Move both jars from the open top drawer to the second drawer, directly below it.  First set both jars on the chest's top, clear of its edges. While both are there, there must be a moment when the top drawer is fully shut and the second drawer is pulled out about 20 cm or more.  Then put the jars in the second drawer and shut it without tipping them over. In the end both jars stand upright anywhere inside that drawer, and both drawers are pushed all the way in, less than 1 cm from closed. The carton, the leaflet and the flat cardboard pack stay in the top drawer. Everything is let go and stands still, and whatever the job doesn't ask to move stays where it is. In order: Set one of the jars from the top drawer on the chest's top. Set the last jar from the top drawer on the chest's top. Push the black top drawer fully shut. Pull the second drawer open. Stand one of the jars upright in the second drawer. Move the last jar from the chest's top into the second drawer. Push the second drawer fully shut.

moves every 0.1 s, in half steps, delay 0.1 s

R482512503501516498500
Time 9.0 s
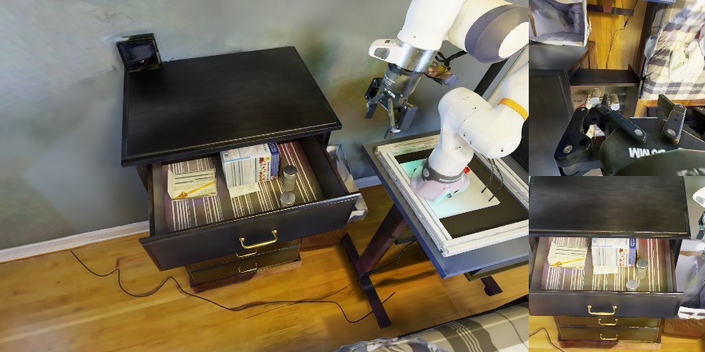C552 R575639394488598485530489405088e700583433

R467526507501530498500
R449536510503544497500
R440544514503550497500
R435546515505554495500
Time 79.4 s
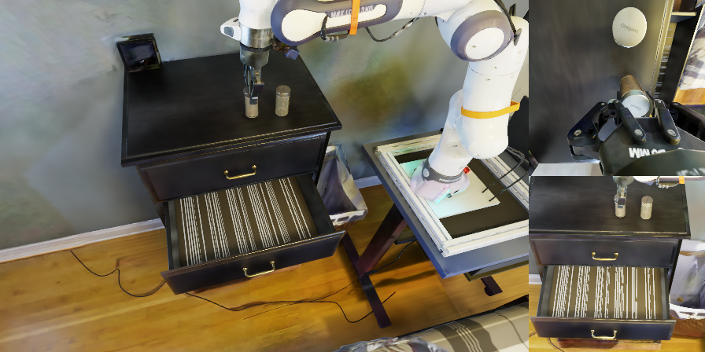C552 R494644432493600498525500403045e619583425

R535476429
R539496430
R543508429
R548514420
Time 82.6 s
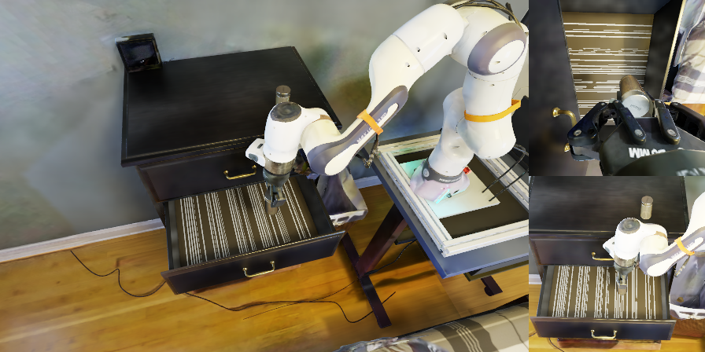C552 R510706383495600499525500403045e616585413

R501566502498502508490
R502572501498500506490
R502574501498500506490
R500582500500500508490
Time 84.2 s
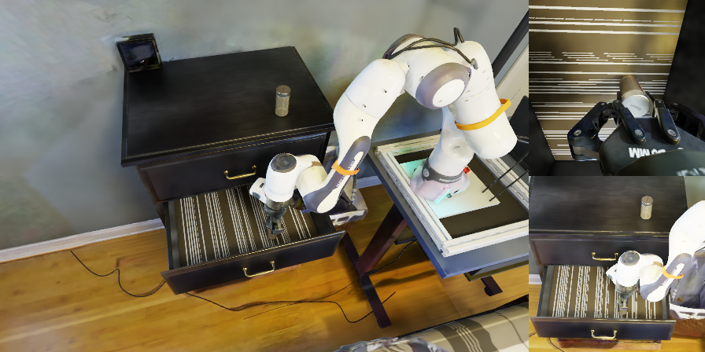C552 R512750383495600499525500403045e596604409

R489510501498502508490
R489508501498502506490
R490508499498502506490
R490504499498500506490
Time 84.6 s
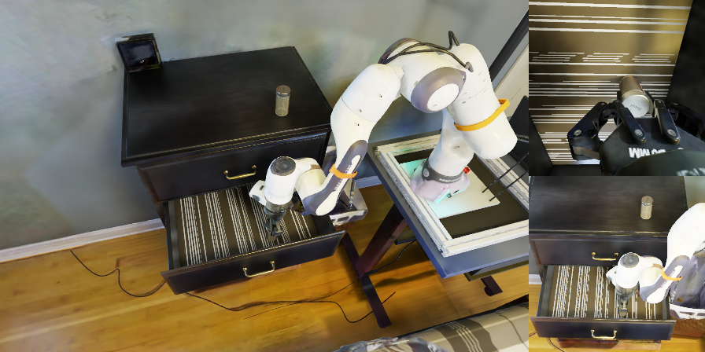C552 R512753383495600499525500403045e594607409

R492504500500500506490
R492504500500500508490
R494504500498502506490
R496504499498502506490
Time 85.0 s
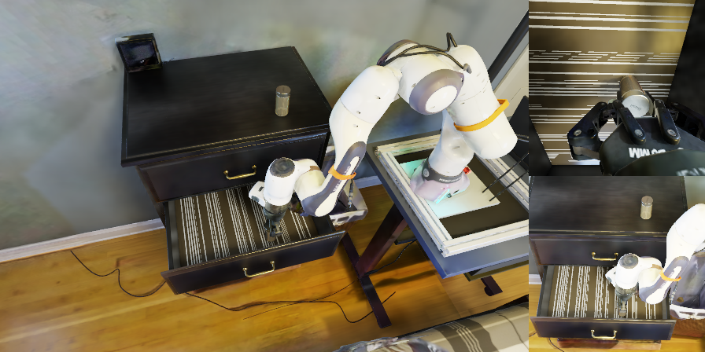C552 R511754383495600499525500403045e594608409

R498504501498502506490
R498504501498502506490
R498504501498502506490
R498504501498502506490
hold
R506504502
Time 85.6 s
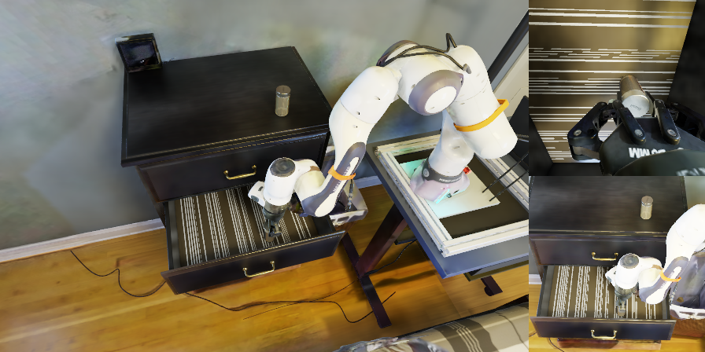C552 R510754383493600498525500403045e594608409

R508502500
R510502501
R510502501
R510502501
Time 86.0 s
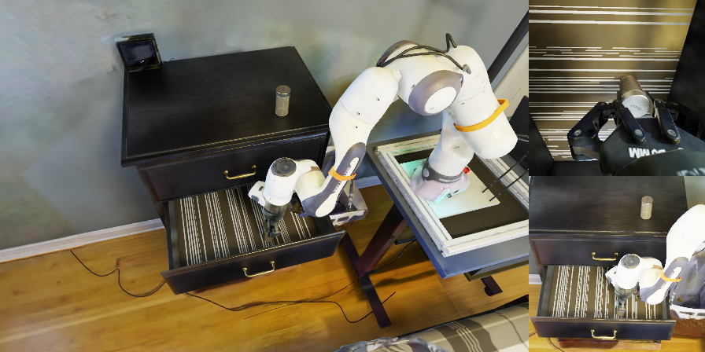C552 R509754383492600498524500403045e593608409

R510502501
R510502501501500498529
R510502503501500498529
R510500501501500498529
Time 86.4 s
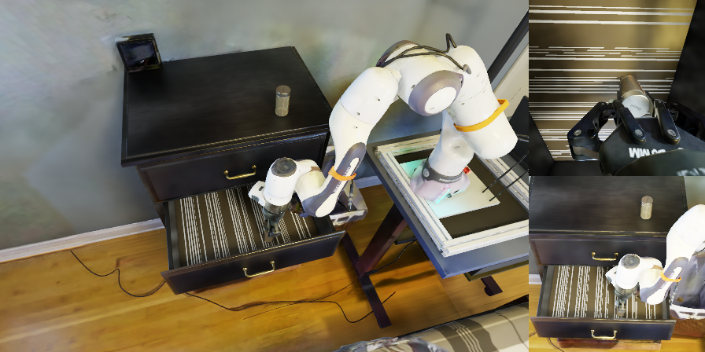C552 R510754383492600498524500403049e593608409

R504496501500500500521
R496440499499500502512
R494392500
R499348502
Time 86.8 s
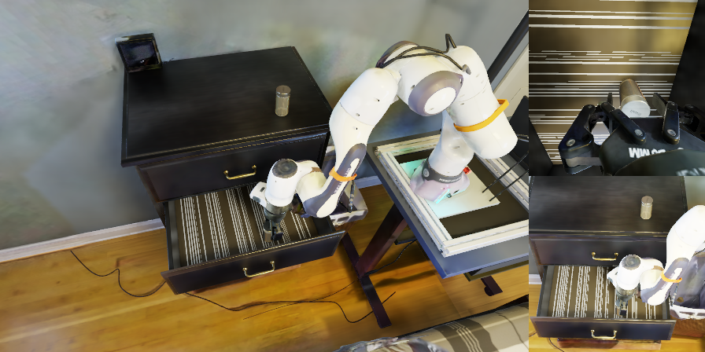C552 R510754383492600498524500403074e594607409

R513320506
R526358505
R538358511498500493500
R548360516498500491500
